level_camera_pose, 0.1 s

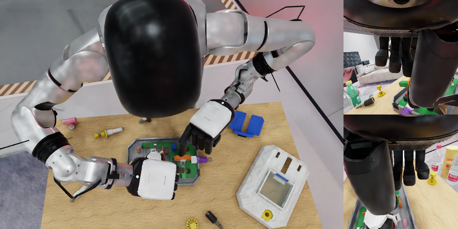R -26 622 94, -1 96 29, 100 3 -8, 27, tips 4 94 210, -10 167 199, -14 78 131, -32 80 122, -51 87 115. L 68 626 159, -38 90 -20, 77 43 47, 73, tips -51 -71 187, -71 -199 181, -50 -79 119, -66 -79 108, -83 -84 96. Camera 895, 0 92 40, 100 0 0
R493656273499596529600503492027t500500500i500500500m500500500r500500500l500500500 L517657290462590480577543547073t500500500i500500500m500500500r500500500l500500500

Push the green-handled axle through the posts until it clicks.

R493656274499596529600504491034 L519658289456588482564545562088t501502499i500497499
